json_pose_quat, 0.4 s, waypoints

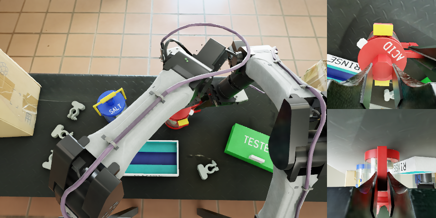R 377 -79 59, -15 48 -86, -95 -30 0, 14. L 355 -8 130, 39 14 -91, 33 -94 -1, 30. Camera 102 30 702, 38 1 -93, 1 -100 0
{"right": {"position": [0.377, -0.079, 0.059], "rotation": [0.153, -0.780, 0.570, 0.210], "gripper": 0.014}, "left": {"position": [0.355, -0.008, 0.130], "rotation": [0.039, -0.963, -0.164, -0.210], "gripper": 0.030}}

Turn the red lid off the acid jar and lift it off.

{"right": {"gripper": 0.040}, "left": {"position": [0.374, 0.007, 0.188], "rotation": [0.029, -0.965, -0.143, -0.216], "gripper": 0.000}}
